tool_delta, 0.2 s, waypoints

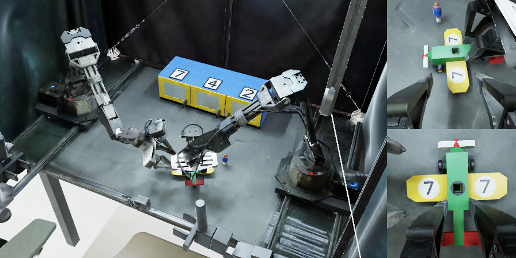R 2 1038 902, -3 91 42, 100 0 8, 28. L -67 1006 931, 82 57 3, 4 -1 -100, 59. Camera 1076, 0 68 73, 100 0 0

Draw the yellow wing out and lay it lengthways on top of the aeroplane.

R502500500500500500472 L494508507502499499501
